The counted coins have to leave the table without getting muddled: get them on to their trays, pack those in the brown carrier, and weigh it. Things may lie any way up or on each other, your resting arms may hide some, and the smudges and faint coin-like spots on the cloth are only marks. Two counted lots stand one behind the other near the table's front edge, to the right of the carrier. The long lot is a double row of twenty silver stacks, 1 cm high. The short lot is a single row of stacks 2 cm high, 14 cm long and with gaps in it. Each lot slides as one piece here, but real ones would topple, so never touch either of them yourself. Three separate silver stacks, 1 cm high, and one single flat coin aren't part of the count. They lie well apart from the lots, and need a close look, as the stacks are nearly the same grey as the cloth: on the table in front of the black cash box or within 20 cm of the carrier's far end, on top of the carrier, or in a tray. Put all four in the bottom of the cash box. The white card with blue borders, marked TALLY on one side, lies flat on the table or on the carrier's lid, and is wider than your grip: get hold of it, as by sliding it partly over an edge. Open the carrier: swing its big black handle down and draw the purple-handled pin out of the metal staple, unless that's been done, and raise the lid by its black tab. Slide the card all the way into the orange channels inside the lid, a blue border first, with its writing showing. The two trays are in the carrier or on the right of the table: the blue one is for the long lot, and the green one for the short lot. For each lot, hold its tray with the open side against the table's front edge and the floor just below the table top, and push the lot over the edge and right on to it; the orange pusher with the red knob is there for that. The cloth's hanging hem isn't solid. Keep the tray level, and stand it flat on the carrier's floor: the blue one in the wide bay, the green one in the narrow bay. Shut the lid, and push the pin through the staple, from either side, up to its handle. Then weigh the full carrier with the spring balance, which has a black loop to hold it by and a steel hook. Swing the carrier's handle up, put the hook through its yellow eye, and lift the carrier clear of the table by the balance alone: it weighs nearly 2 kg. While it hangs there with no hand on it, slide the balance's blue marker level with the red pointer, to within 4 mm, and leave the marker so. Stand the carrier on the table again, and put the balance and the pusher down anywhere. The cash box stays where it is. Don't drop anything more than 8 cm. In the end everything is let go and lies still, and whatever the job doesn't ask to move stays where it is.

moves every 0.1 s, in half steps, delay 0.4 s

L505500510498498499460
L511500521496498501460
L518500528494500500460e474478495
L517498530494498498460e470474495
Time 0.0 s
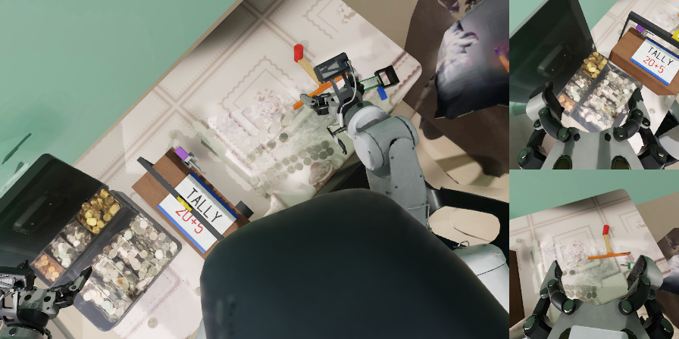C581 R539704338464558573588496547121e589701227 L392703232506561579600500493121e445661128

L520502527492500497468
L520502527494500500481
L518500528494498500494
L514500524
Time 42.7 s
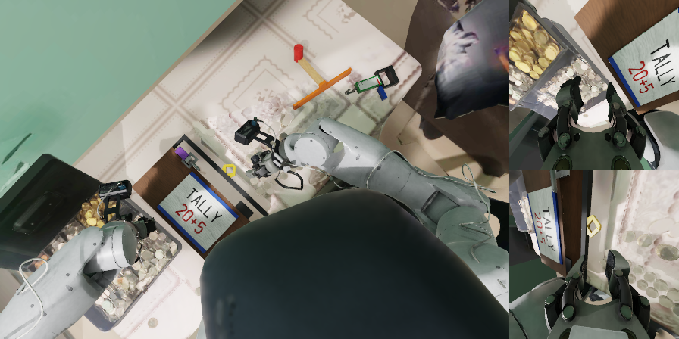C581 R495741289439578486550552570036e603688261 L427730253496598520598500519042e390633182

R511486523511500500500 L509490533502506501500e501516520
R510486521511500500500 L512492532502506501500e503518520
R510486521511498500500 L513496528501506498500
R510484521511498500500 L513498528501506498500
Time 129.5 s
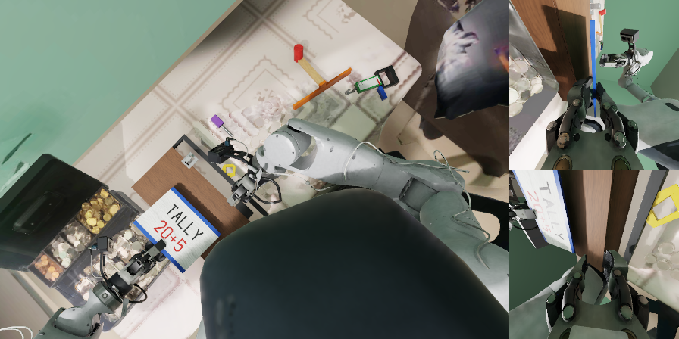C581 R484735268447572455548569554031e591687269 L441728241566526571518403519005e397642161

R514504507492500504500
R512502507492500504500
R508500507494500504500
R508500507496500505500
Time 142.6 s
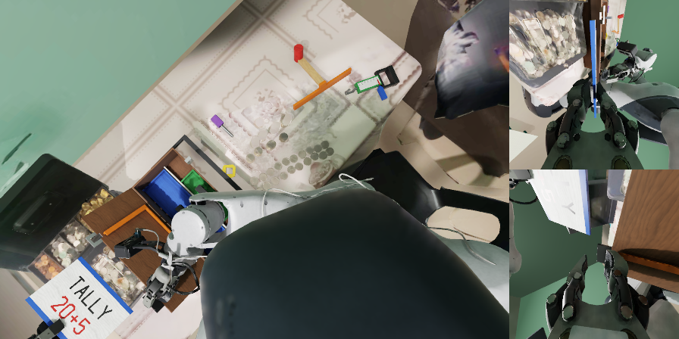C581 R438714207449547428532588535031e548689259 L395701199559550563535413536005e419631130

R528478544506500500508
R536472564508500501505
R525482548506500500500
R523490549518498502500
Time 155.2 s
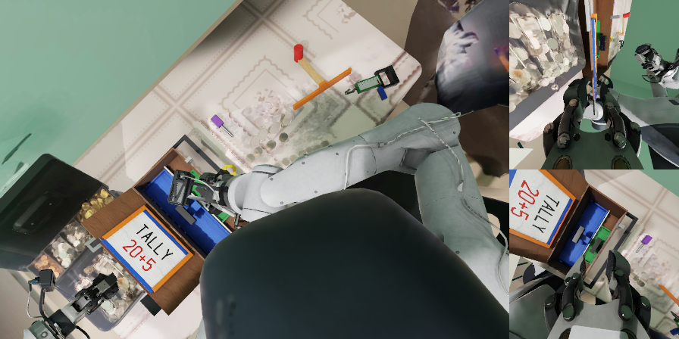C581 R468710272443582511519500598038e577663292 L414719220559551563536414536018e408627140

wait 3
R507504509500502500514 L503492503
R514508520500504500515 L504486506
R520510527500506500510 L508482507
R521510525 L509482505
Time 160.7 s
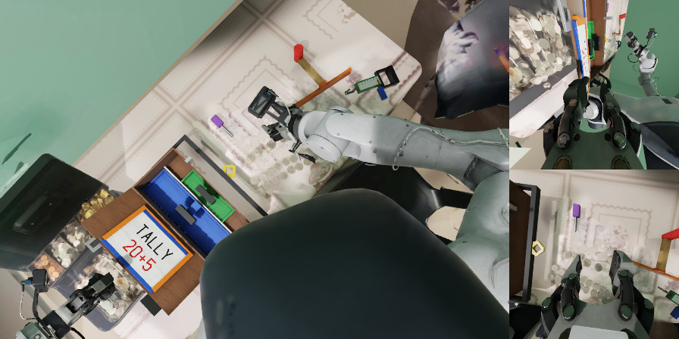C581 R508730323449578537556498583052e614663279 L416712222558551563536414536018e412625136

R523512525500506500500
R523512525500506500500
R521510523500506500500
R520508520
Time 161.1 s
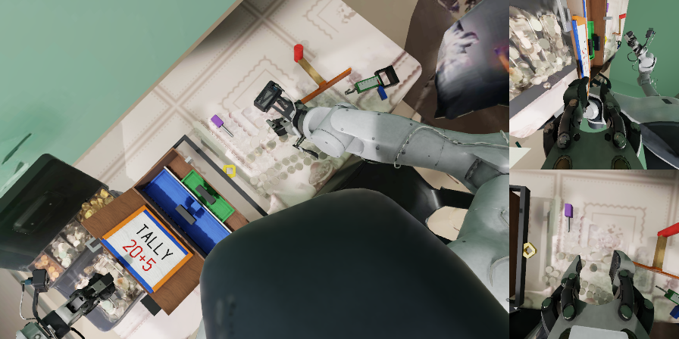C581 R511732327450577538559499580052e615663278 L416712222558551563536414536018e412625136

R518510520500506500500
R521510525500506500500
R521512525499506502500
R523510525501506503500
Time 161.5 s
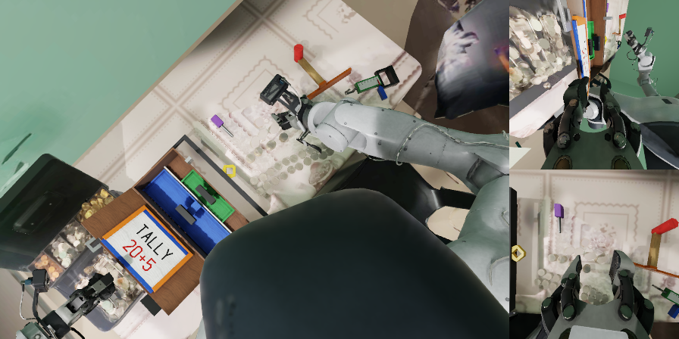C581 R515734332451577540562498578052e616663278 L416712222558551563536414536018e412625136

R523512523500506500500
R523512523500506500500
R521510525500506500500
R520508520500506500500
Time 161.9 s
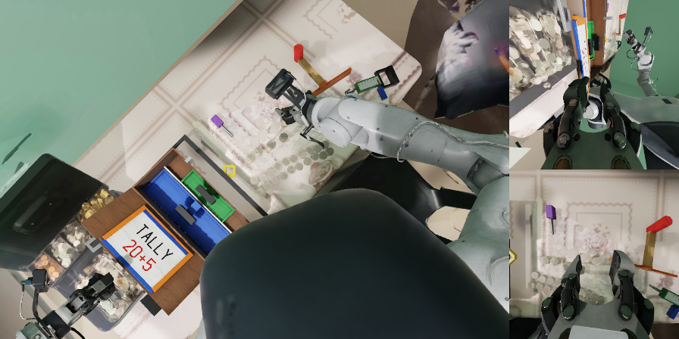C581 R518735336452577542565499576052e616663277 L416712222558551563536414536018e412625136

R520508520500506500500
R520510522500506500500
R521512523500506500500
R521510523499506502500
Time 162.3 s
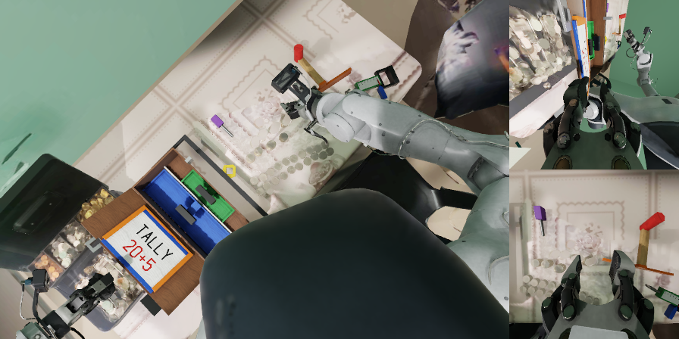C581 R522737341453576544567499574052e617663277 L416712222558551563536414536018e412625136

R520510522499506502500
R521510525500506500500
R519512524500506500500
R515508518e498510493
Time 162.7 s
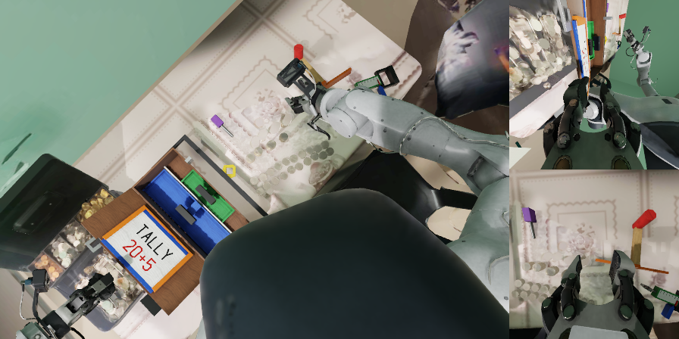C581 R525739345455576546570498571052e617663277 L416712222558551563536414536018e412625136

R517508519499504502500e498510493
R518510520499506502500
R520512522500506500500
R518510521500506500500
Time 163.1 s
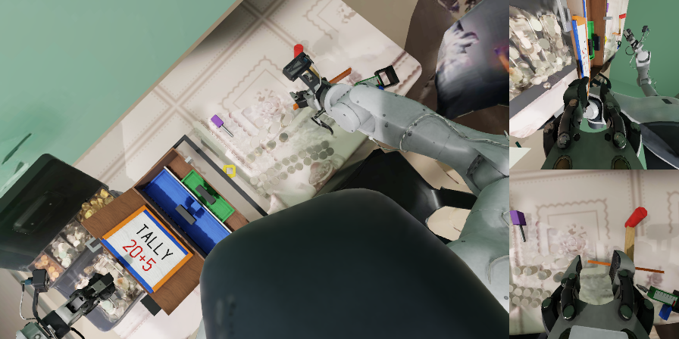C581 R529740349456576548573498569052e617664276 L416712222558551563536414536018e412625136

R517510523501506503500
R517510523501506503500
R520512522
R517508519500504500500
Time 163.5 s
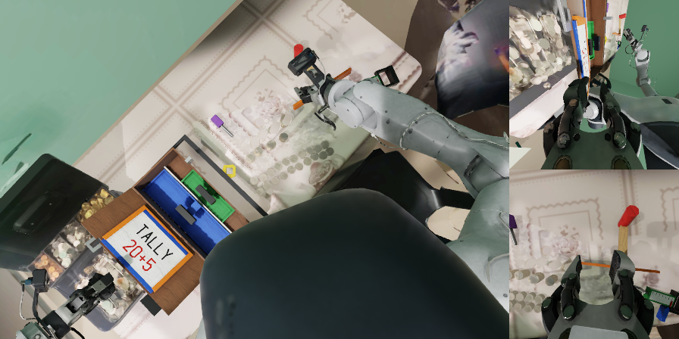C581 R532742353458576550575499566052e616665276 L416712222558551563536414536018e412625136

R515506518500506500500
R510504519
R512504519501504503500
R511502517
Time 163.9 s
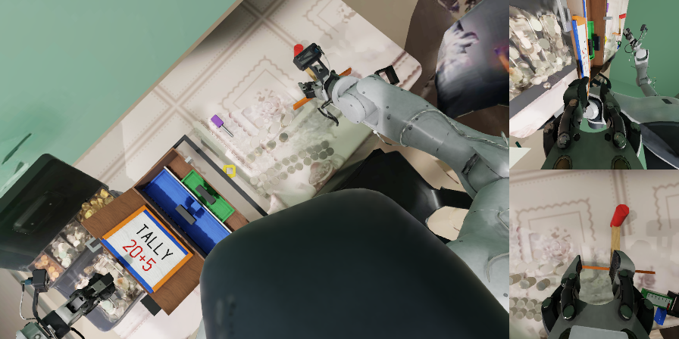C581 R536744358459575551577499564052e615666276 L416712222558551563536414536018e412625136

R510506512499504502500
R509506510
R507504509
R507504509500502500500
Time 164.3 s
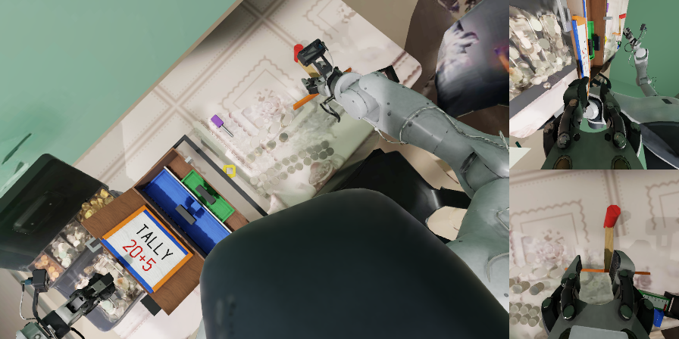C581 R538745361460575553579499562052e615666276 L416712222558551563536414536018e412625136

R507502511
R505500510502504501500
R505500510
R505502508
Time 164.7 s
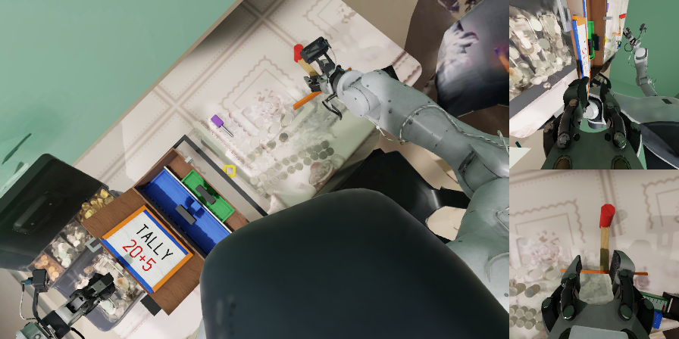C581 R540746363460575553580499560052e614666277 L416712222558551563536414536018e412625136

R507504509
R507504509499502502500
R505502510
R505502508500502500500
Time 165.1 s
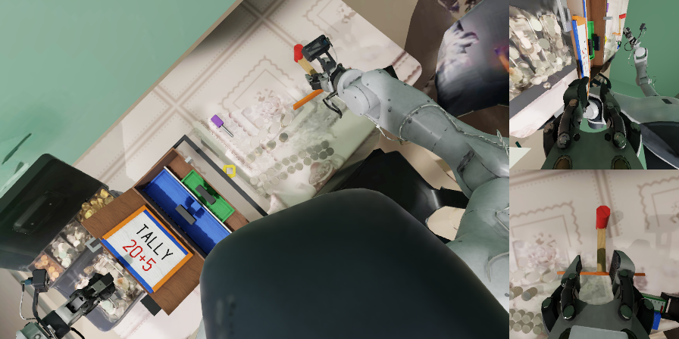C581 R541747365461575554581499559052e614667277 L416712222558551563536414536018e412625136

R505500508
R505500510500504500500
R504502508
hold
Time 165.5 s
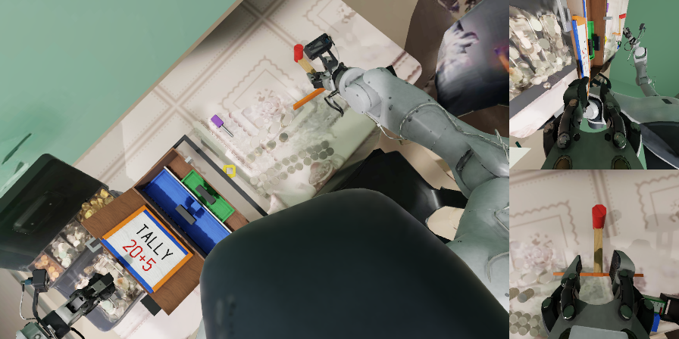C581 R543748366462575554581499558052e613667277 L416712222558551563536414536018e412625136

hold
hold
hold
R495516507
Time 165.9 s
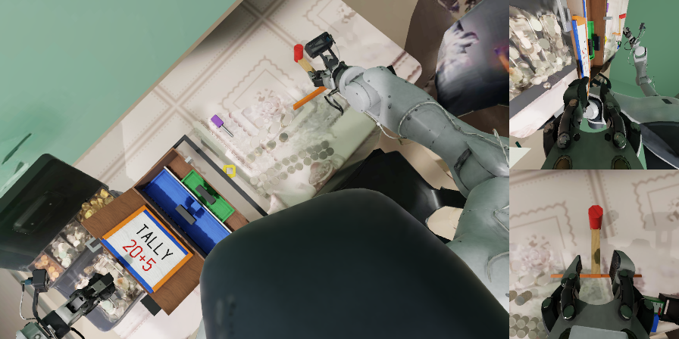C581 R543748367463575555582499557052e612667277 L416712222558551563536414536018e412625136

R492532510
R490538509
R492532505
R494526504
R494522504
R497520503
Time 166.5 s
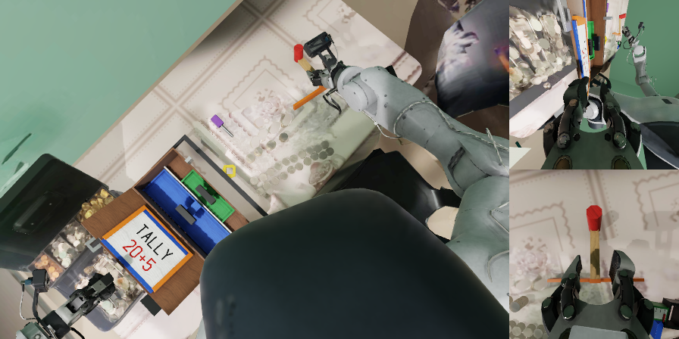C581 R543751369463574555583499556052e610669278 L416712222558551563536414536018e412625136

R495516502
R495514502
R495514502
R497512503
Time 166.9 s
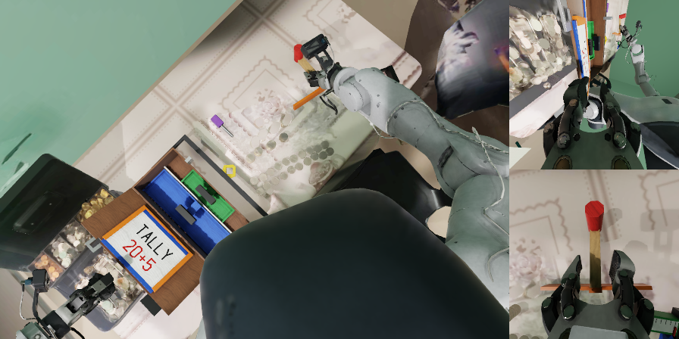C581 R542756370463575555583500556052e605671279 L416712222558551563536414536018e412625136

R499508502500500500460
R497504501502500501460
R498502499502500501460
R501502498500500500479
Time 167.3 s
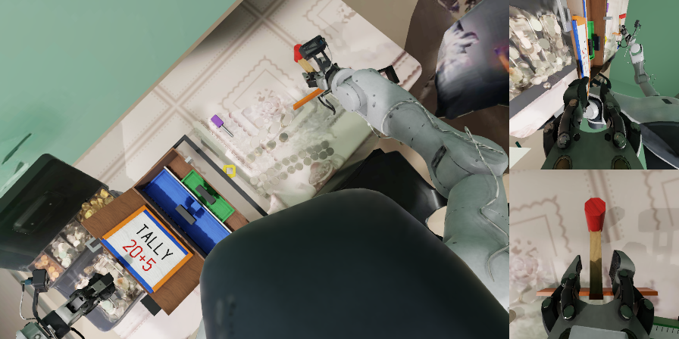C581 R541759371463575555583500556052e603672279 L416712222558551563536414536018e412625136

R501504496498500499480
R501504496498498499480
R501502498
hold
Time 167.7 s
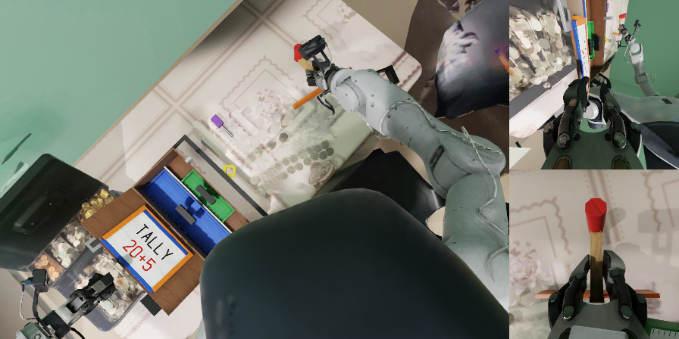C581 R540759372462574556583500556021e602673279 L416712222558551563536414536018e412625136

R501502498
R501504498
R501504498
R501502496
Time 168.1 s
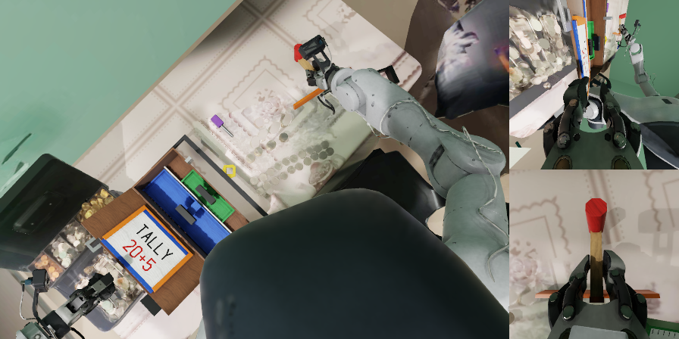C581 R540759371462574555582500557021e602673279 L416712222558551563536414536018e412625136

R501502496
R501502496
R503502499
R503504499
R503502499
